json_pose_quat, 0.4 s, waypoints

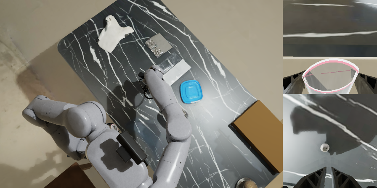R 374 250 34, 10 23 -97, -38 91 18, 5. L 53 175 -43, 82 0 -57, 0 -100 1, 52. Camera 76 -31 1351, 16 18 -97, 76 -65 0
{"right": {"position": [0.374, 0.250, 0.034], "rotation": [0.070, -0.186, 0.975, 0.104], "gripper": 0.005}, "left": {"position": [0.053, 0.175, -0.043], "rotation": [0.003, 0.886, 0.003, 0.464], "gripper": 0.052}}

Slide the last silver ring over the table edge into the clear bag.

{"right": {"position": [0.375, 0.248, 0.020], "rotation": [0.070, -0.185, 0.975, 0.103], "gripper": 0.004}, "left": {"position": [0.053, 0.176, -0.043], "gripper": 0.042}}
